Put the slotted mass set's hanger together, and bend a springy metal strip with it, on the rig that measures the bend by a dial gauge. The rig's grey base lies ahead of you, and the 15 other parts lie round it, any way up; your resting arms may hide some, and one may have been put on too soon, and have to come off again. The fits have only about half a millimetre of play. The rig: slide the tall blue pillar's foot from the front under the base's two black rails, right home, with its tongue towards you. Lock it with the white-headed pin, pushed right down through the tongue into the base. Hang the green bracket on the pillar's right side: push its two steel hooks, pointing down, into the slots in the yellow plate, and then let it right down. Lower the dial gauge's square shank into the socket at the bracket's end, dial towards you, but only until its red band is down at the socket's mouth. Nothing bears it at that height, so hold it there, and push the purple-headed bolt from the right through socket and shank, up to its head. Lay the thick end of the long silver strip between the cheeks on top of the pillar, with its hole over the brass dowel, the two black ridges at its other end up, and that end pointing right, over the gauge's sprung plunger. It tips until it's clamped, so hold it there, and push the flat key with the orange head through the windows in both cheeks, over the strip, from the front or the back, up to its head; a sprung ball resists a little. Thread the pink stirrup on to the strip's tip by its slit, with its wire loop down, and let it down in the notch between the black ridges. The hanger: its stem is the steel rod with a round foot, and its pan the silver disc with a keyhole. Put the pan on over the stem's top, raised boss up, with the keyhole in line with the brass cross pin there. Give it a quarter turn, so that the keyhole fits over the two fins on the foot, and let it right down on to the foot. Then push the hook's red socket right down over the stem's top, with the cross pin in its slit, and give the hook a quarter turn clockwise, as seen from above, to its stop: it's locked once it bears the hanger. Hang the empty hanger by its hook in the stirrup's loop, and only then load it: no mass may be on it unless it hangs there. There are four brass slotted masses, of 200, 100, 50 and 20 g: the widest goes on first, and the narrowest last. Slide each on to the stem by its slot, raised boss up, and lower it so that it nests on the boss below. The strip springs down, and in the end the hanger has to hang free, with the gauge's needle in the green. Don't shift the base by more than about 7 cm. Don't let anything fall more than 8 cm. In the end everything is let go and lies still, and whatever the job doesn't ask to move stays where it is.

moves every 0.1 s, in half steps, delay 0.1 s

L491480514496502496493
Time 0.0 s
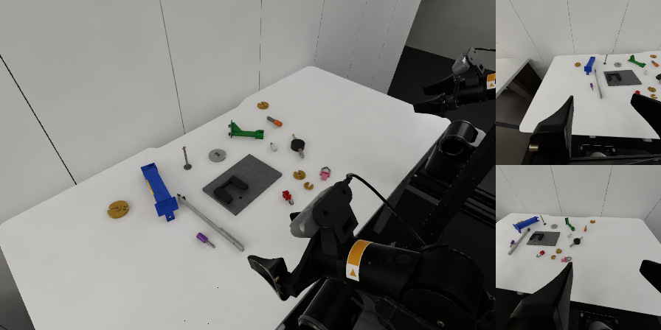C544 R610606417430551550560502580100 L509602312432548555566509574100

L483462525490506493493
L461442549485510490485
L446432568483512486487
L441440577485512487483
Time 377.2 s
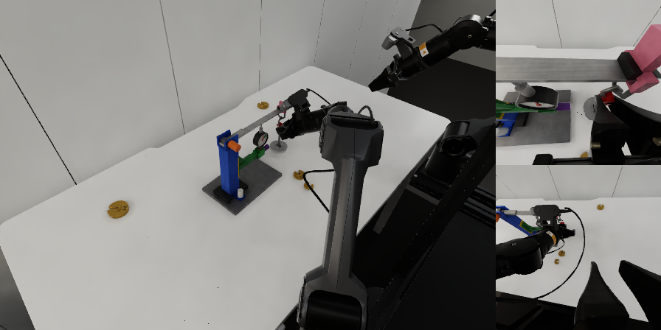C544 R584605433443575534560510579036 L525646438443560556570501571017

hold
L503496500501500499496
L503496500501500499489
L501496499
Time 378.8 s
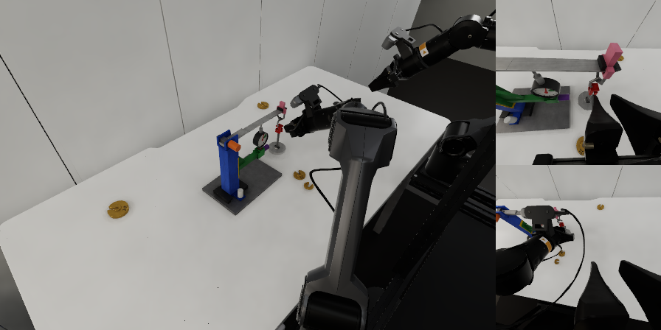C544 R584605433443575534560510579036 L531640434443559557571500570026

L493502493
L494502494
L496502496
hold
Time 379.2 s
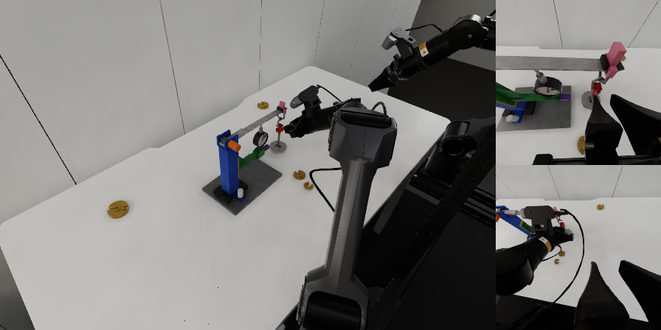C544 R584605433443575534560510579036 L530640433442560556570501571026

hold
hold
hold
hold
hold
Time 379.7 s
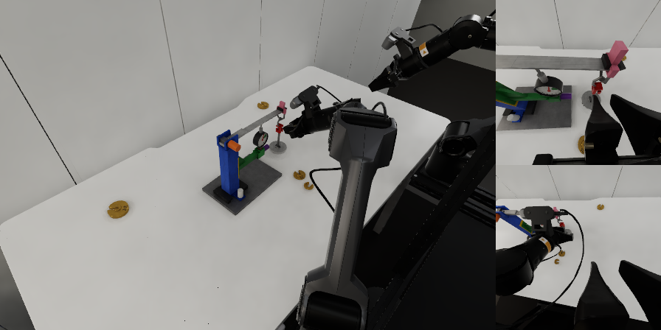C544 R584605433443575534560510579036 L530640433442560556570501572026

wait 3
L510486485494502494507
L519472468487504490507
L541452444479508481515
L559442426474514475512
L561448433477522470517
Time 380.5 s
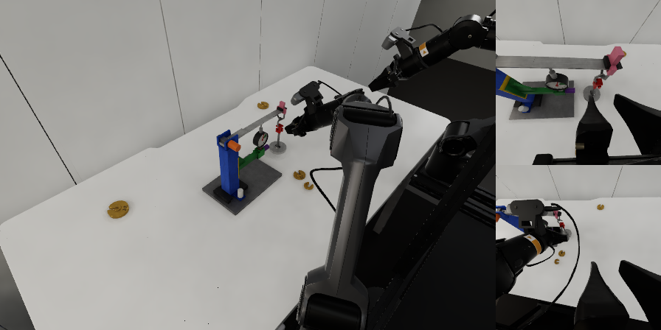C544 R584605433443575534560510579036 L534633426449569551571499571044

L552456447479528467513
L532466475489534469518
L517466497501538469513
L495458521516538473510
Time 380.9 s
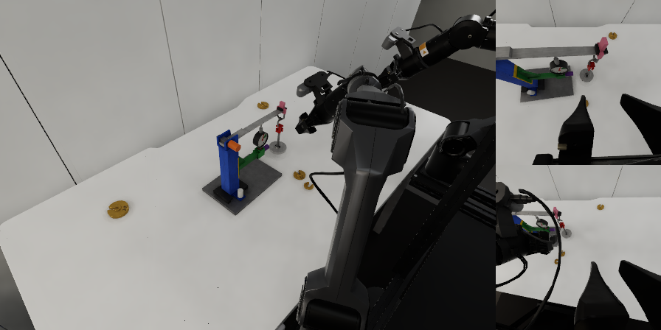C544 R584605433443575534560510579036 L540625418471581550580492560068

L482448534526536478505
L470432540536532482500
L461420543543528487500
L450406540548520495500
